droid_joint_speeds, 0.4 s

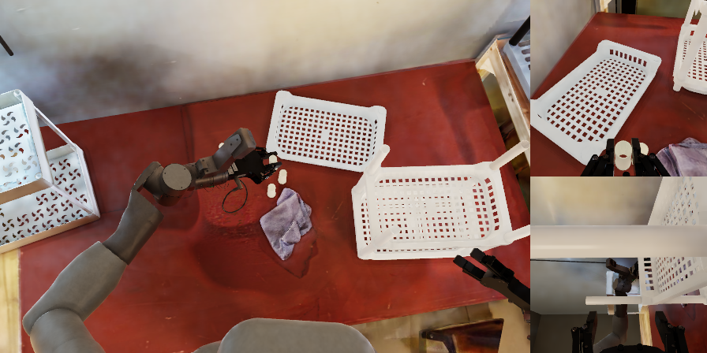R joints -77 42 52 -103 101 58 63, 215 -367 226, 64 76 0, 0 0 -100, 69. L joints -32 35 50 -90 -31 20 -33, 475 -14 91, 31 -84 -45, -94 -35 1, 19. Camera 106 21 1084, 31 -1 -95, -4 -100 0

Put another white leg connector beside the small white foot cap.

[0.00, 0.00, 0.00, 0.00, 0.00, 0.00, 0.00, 0.01, -0.17, 0.07, 0.20, 0.09, -0.02, -0.08, -0.20, 0.95]
